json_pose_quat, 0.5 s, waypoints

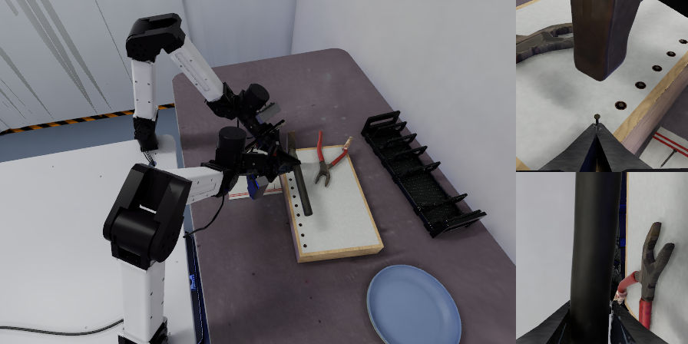R 403 20 134, 97 -10 -20, -19 9 -98, 21. L 394 105 69, 48 -79 -39, -85 -53 3, 0. Camera 209 -374 719, 13 55 -82, 97 -23 0
{"right": {"position": [0.403, 0.020, 0.134], "rotation": [0.441, -0.499, 0.593, -0.454], "gripper": 0.021}, "left": {"position": [0.394, 0.105, 0.069], "rotation": [0.277, 0.733, -0.398, 0.477], "gripper": 0.000}}

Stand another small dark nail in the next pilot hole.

{"right": {"rotation": [0.442, -0.497, 0.593, -0.455], "gripper": 0.000}, "left": {"position": [0.399, 0.097, 0.072], "rotation": [0.277, 0.724, -0.404, 0.485]}}
